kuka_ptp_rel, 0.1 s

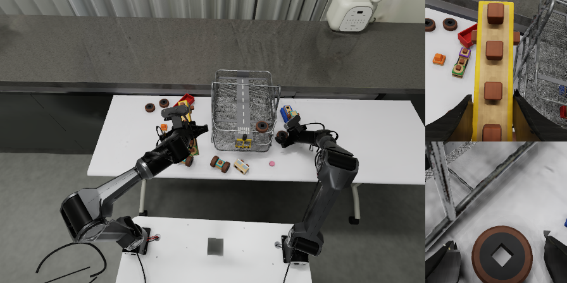R joints -16 125 -77 66 42 -109, 486 -299 21, 51 49 -71, 70 -72 1, 73. L joints -47 79 -72 41 57 -76, 326 113 288, 77 1 -64, 17 -97 19, 31. Camera -130 -2 938, 52 3 -85, 5 -100 -1

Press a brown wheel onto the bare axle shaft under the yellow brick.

R: PTP_REL {A1 0.00, A2 0.01, A3 0.07, A4 0.03, A5 -0.01, A6 -0.03}
L: GRIP(17.1)
